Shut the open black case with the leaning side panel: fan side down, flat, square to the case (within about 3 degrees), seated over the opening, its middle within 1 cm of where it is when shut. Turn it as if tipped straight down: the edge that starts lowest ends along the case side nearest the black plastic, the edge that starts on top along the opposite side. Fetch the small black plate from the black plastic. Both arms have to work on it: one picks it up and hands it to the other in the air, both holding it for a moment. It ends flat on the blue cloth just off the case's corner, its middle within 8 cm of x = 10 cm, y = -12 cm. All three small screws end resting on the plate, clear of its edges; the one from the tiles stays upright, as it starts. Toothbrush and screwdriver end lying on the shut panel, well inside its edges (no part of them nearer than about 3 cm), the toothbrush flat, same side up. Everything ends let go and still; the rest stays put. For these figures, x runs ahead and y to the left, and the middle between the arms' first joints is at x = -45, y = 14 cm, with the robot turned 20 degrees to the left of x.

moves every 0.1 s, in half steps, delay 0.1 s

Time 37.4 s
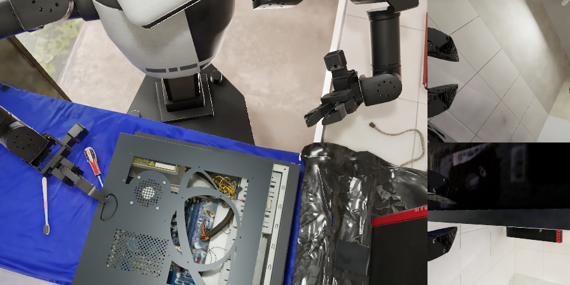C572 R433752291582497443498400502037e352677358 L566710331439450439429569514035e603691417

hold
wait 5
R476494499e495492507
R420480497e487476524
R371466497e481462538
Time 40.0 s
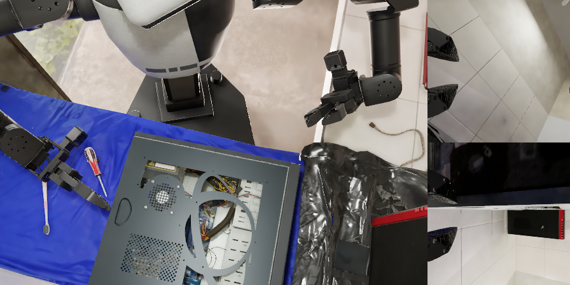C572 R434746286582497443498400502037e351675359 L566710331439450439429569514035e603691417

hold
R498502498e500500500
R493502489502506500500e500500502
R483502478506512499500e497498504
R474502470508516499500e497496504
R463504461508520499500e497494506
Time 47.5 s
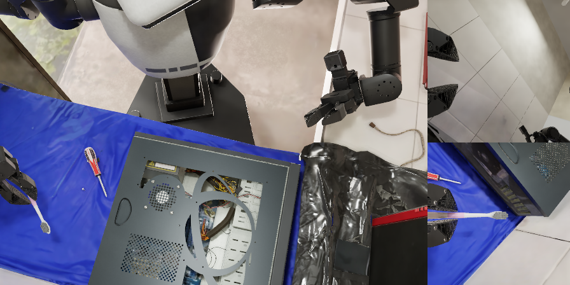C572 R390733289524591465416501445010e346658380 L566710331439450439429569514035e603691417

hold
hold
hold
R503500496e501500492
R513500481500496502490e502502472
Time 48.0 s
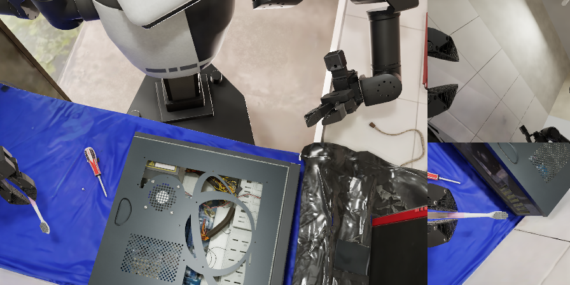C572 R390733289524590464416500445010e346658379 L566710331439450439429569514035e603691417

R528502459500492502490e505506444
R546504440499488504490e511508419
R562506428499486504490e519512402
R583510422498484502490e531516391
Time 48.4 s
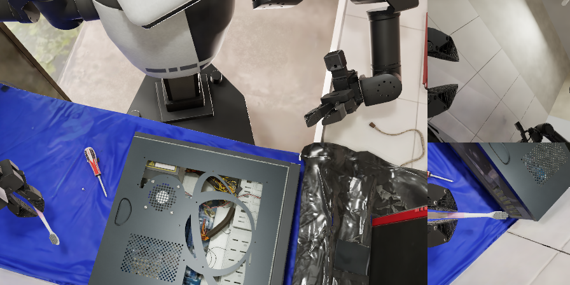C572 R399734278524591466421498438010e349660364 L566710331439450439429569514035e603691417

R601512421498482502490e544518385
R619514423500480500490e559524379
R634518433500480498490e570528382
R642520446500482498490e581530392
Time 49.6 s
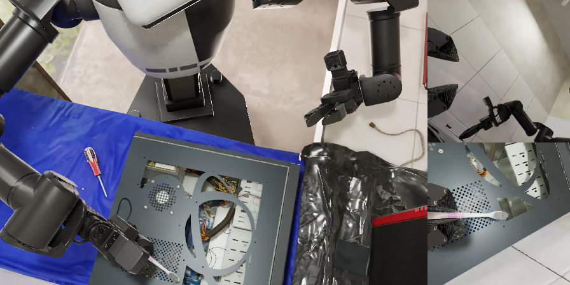C572 R464741255535591475442500418010e385672318 L566710331439450439429569514035e603691417

hold
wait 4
R500514500e498506502
R500542500e497516504
R500550502e497520506
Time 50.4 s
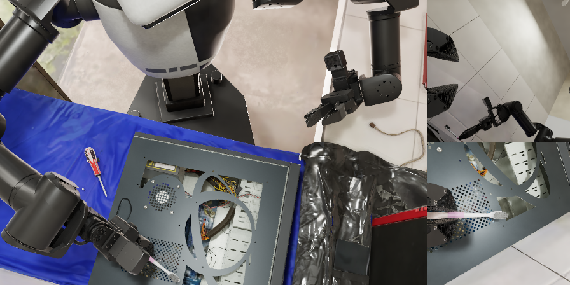C572 R464744254535590475442500418010e385673318 L566710331439450439429569514035e603691417

R497532508e497512504
R500508502
hold
hold
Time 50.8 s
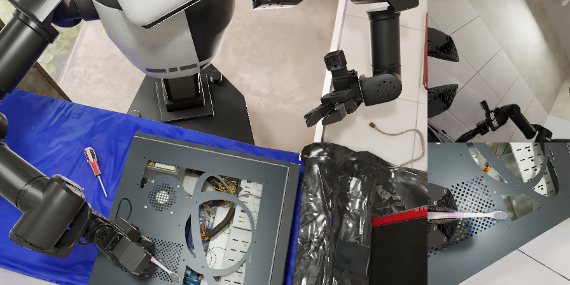C572 R464748255535591476442500418010e385675318 L566710331439450439429569514035e603691417

hold
R502500500500498500534
R500500500500498500534
R500498500500500500528
R502496498500500500511
hold
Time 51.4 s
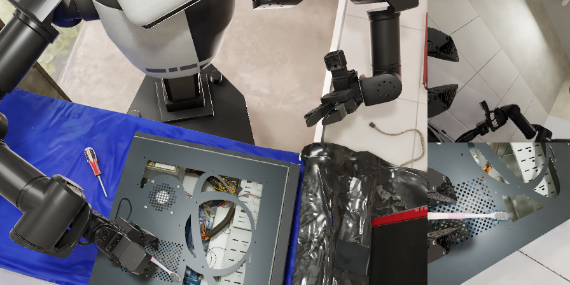C572 R463749255535591476443500418041e385675318 L566710331439450439429569514035e603691417

hold
hold
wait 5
R494496503e491498505
R479484509498504498500e476492513
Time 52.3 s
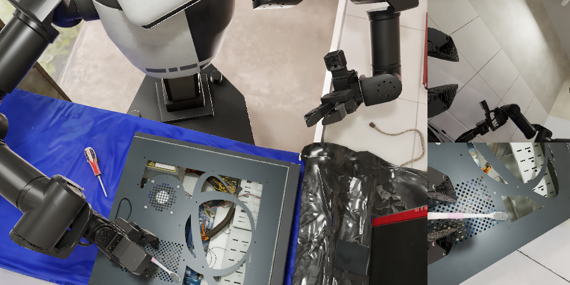C572 R464748255535591476443500418043e384674319 L566710331439450439429569514035e603691417

R459468517498508498500e454482524
R442452525496510499500e441472534
R430442539496512499500e429466547
R422440552498514500500e423464560
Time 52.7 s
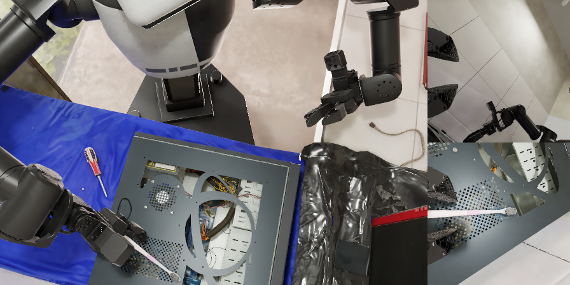C572 R453740261534590473437500422043e373670326 L566710331439450439429569514035e603691417

R419440564498514500500e424464571
R424444573498514500500e429468579
R431450578500514500500e437472580
R441456577500512502500e450476576
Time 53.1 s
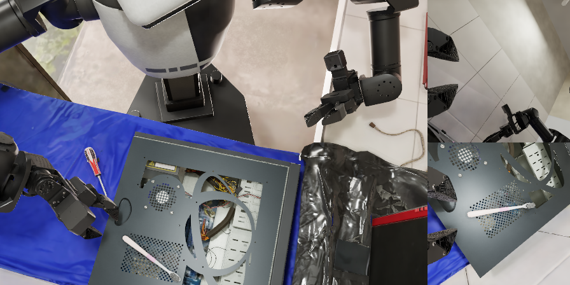C572 R437728277531590470429501430043e360663340 L566710331439450439429569514035e603691417

R453464568500510502500e461482567
R466476556502508500500e473488553
R479486534e484494532
R490494513e494498513
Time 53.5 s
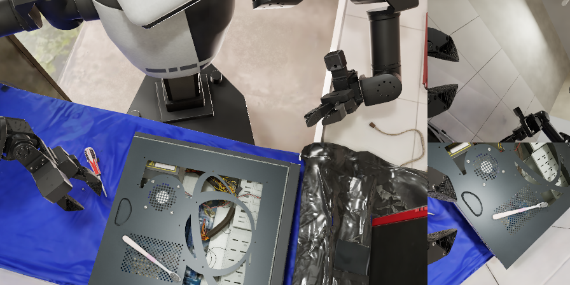C572 R430723287529590469425501434043e353660351 L566710331439450439429569514035e603691417

R497500504
R500504502
hold
hold
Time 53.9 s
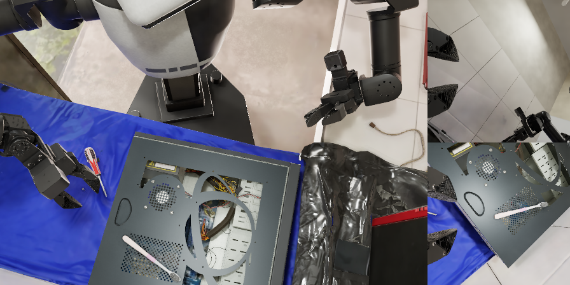C572 R429723288529591469425501434043e352660353 L566710331439450439429569514035e603691417

hold
R496510499500502502500e500502502
R484532498499508504500e497504508
R468566498503514504500e491508519
R451600506505516507500e488510529
R441622516505518509500e485512538
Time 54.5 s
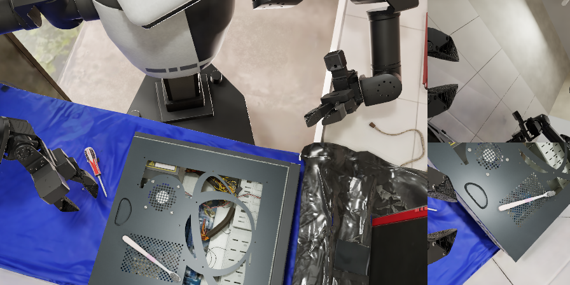C572 R425731286524591466420498440043e351661355 L566710331439450439429569514035e603691417

R435636536505520509500e484510546
R432642556505516507500e483508552
R435638578505512505500e484506558
R445626596504510503500e486504561
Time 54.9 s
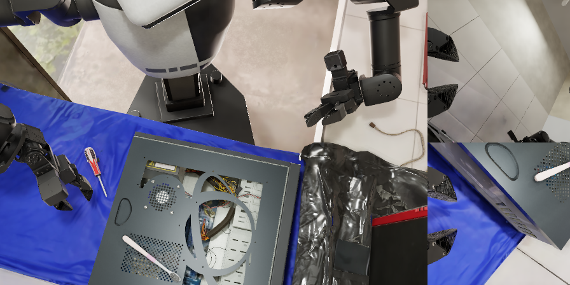C572 R409761293514592463413493451043e348663366 L566710331439450439429569514035e603691417

R461608608504506501500e488498561
R476588616504504497500e492494557
R492568618503502492500e495490556
R503550611503500490500e497488552
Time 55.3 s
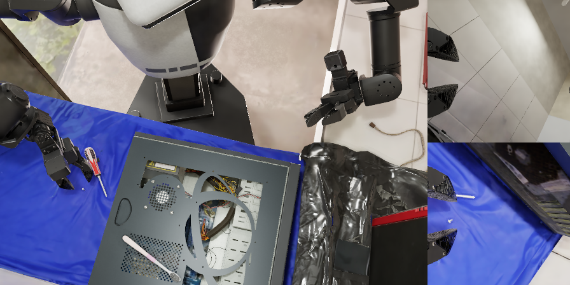C572 R404779313515591461411495454043e346662377 L566710331439450439429569514035e603691417

R509532596503500490500e498488542
R511518572503502492500e500490530
R508510547e500494516
R505504521e499498506
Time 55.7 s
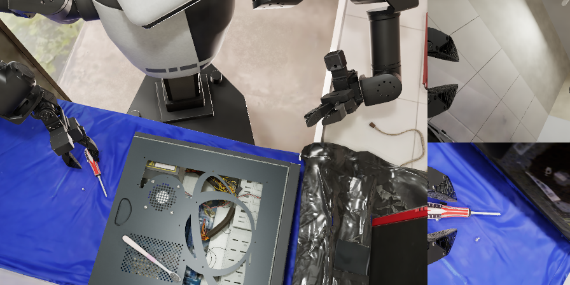C572 R406783327519591462411500454043e346660384 L566710331439450439429569514035e603691417

R501500506
hold
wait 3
R502516498e500510486
R503550494500506498500e500530454
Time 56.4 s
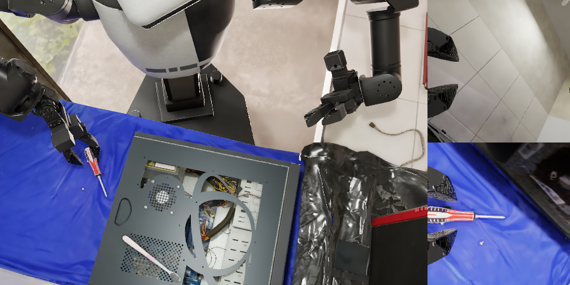C572 R407784328520591462411500454043e346662382 L566710331439450439429569514035e603691417

R500578498500508500500e505544430
R495570507e506538440
R494536511e504516472
R495510505
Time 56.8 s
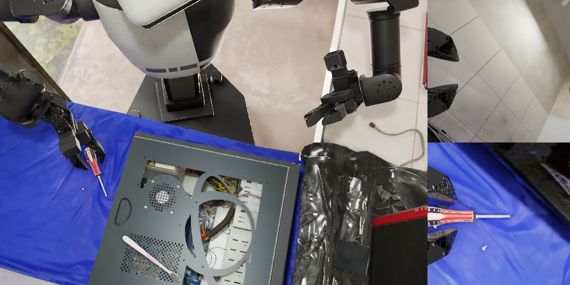C572 R407795327519590462410500457043e346667374 L566710331439450439429569514035e603691417

hold
hold
hold
R498500498500502500460
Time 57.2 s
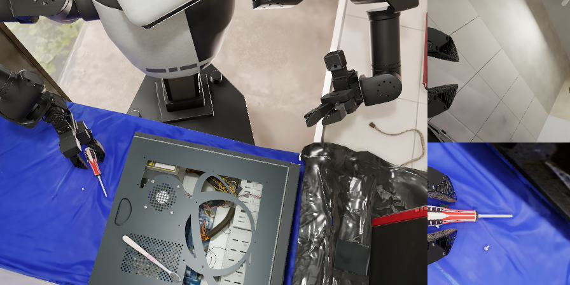C572 R406796328518591462410500457043e346667373 L566710331439450439429569514035e603691417

R498500498500502500460
R500500500500500500467
R500500500500500500475
R500500500500500500475
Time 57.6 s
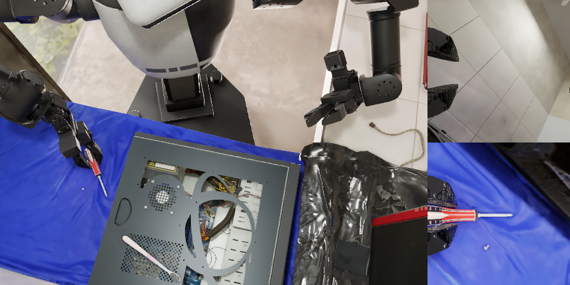C572 R406795328518590461409500458026e346667373 L566710331439450439429569514035e603691417

R500500500500500500475
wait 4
R499496494e500498500
R495484475500504502490e499494504
R492464451500508502490e499490510
R496438425498510500490e498484516
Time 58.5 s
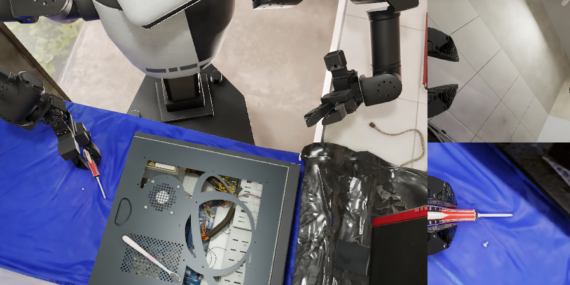C572 R405793324516591463408500460026e346666374 L566710331439450439429569514035e603691417

R500414409496510499490e497480520
R506392412494506497490e497478524
R511374421495502495490e498474530
R514362439495500495490e497476534
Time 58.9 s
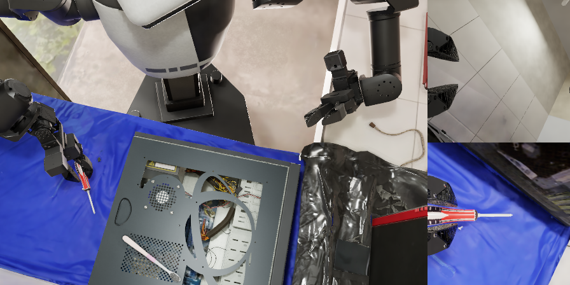C572 R405777312514592463406501465026e346663378 L566710331439450439429569514035e603691417

R518356458492496497490e499478538
R517360480494490497490e501480540
R516370498494488499490e501484538
R513384510494488501490e503488539
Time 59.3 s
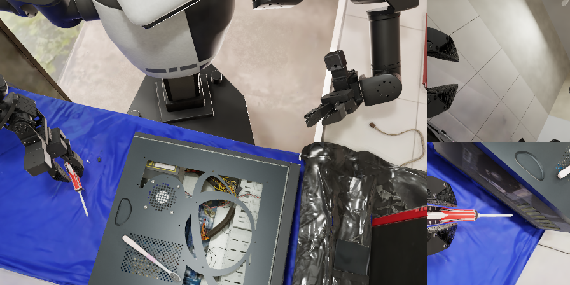C572 R408750308518591464408503461026e346658385 L566710331439450439429569514035e603691417

R508408519494488501490e503492535
R502432514494490503490e502494529
R503460510496494501490e502498514
R502482500e501500504
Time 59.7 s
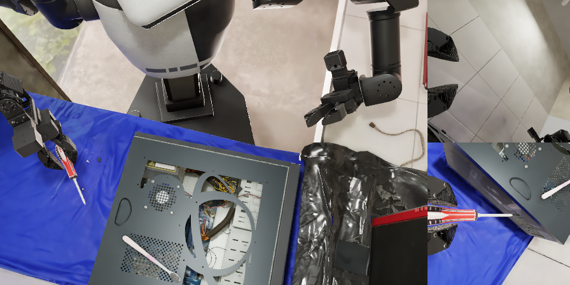C572 R409733312520591463411501454026e346656391 L566710331439450439429569514035e603691417

R502494500
hold
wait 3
R503500496500498500490e499502492
R510502483500494500490e498504471
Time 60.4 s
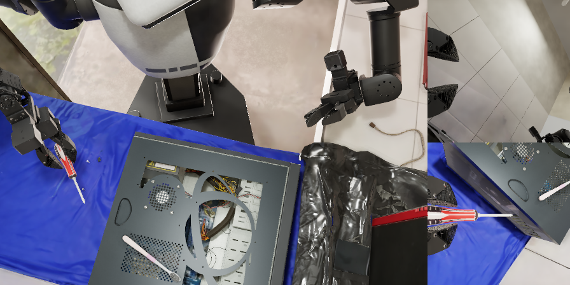C572 R410733312520590462411501453026e346657391 L566710331439450439429569514035e603691417

R521504464500490500490e495508445
R535506448500486498490e498512421
R547508438500484498490e503514404
R562510432500480498490e513516389
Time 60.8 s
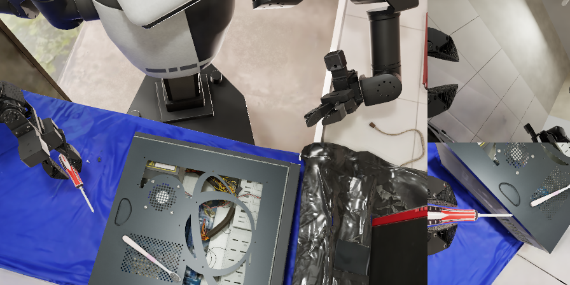C572 R417734302525590465416501445026e347659376 L566710331439450439429569514035e603691417

R574512427500478498490e524518378
R586512427500476498490e537516374
R596512430500476500490e549514375
R605514439500476500490e561516379
